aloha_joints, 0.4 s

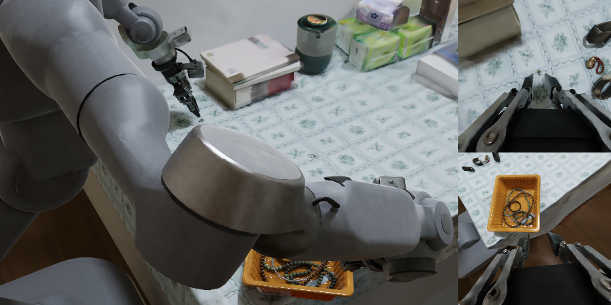R joints 53 1 -117 93 43 -8 -42, 390 -402 173, 25 43 -87, 87 -49 1, 40. L joints 9 -24 67 -93 -79 22 -12, 441 327 34, 40 -16 -90, -37 -93 0, 24. Camera -126 -854 957, 38 67 -63, 87 -49 0
[0.154, -0.427, 1.167, -1.627, -1.383, 0.384, -0.202, 0.27, 0.930, 0.010, -2.040, 1.632, 0.751, -0.132, -0.739, 0.46]

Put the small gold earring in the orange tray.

[0.178, -0.477, 1.165, -1.575, -1.413, 0.358, -0.233, 0.27, 0.930, 0.010, -2.040, 1.632, 0.751, -0.132, -0.739, 0.46]
